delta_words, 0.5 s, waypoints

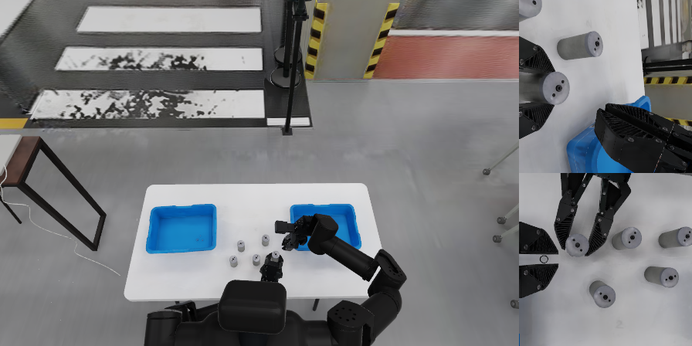R 136 1346 524, -34 94 -1, -3 0 100, 11. L 95 1418 499, 22 46 86, 97 0 -25, 35. Camera 1458, 1 83 56, 100 -1 0

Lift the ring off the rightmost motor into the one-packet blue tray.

R right 53 down 4 away 30 cw 1 close 7 L right 0 tipaway 0 close 5
